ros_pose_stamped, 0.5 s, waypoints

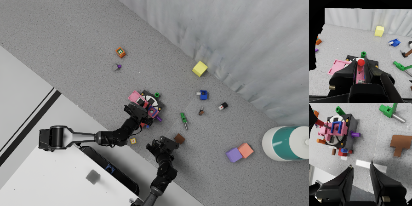R 321 -166 86, 36 44 -82, 19 -90 -40, 36. L 425 -10 134, 85 11 -51, 13 -99 -1, 16. Camera 274 -165 1503, 13 9 -99, 61 -79 1
right_pose: {position: {x: 0.3212, y: -0.1665, z: 0.0864}, orientation: {x: -0.952, y: -0.054, z: -0.202, w: 0.222}}
right_gripper: {position: 0.0360}
left_pose: {position: {x: 0.4249, y: -0.0102, z: 0.1341}, orientation: {x: -0.868, y: -0.055, z: -0.492, w: 0.034}}
left_gripper: {position: 0.0158}

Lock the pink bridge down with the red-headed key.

right_pose: {position: {x: 0.3213, y: -0.1665, z: 0.0862}, orientation: {x: -0.953, y: -0.053, z: -0.202, w: 0.222}}
right_gripper: {position: 0.0362}
left_pose: {position: {x: 0.4251, y: -0.0094, z: 0.1180}, orientation: {x: -0.869, y: -0.058, z: -0.491, w: 0.035}}
left_gripper: {position: 0.0000}
